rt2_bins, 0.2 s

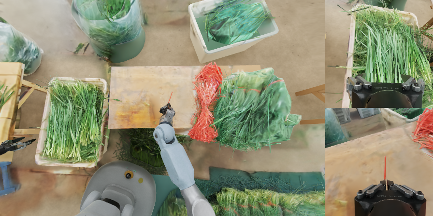R 726 -113 550, 64 12 -76, 6 -99 -11, 5. L 226 597 595, 46 -11 -88, 24 -94 24, 89. Camera 544 -134 1495, 15 5 -99, 35 -94 0

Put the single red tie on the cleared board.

0 131 150 127 131 129 127 254 128 128 128 128 128 128 33
